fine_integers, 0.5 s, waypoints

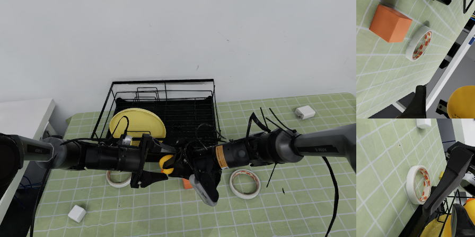R 311 81 159, 8 88 -46, 29 42 86, 21. L 336 91 147, 13 -88 -46, 51 -34 79, 72. Camera 25 38 651, 68 3 -73, -2 -100 -6
31111,8074,15927,-4544,-25780,-15802,2059,33583,9074,14729,19543,6180,-2041,7224

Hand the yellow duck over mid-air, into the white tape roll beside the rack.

30985,7817,15620,-5228,-25802,-15423,896,32322,15659,17029,19792,6638,-1524,7246
